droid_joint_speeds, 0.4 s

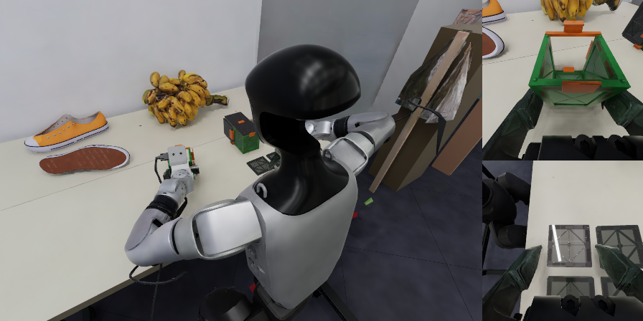R joints -32 -89 51 -5 41 -8 56, 208 -183 30, 4 65 -76, 100 -8 -1, 81. L joints -45 45 -47 -2 -68 24 29, 397 76 44, 84 -29 -46, -33 -94 -1, 73. Camera -175 232 572, 62 -43 -66, -57 -83 0

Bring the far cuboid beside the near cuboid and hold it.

[-0.01, -0.32, -0.09, -0.24, 0.32, 0.13, -0.08, 0.00, -0.10, -0.31, 0.03, 0.26, 0.00, -0.06, 0.42, 0.27]
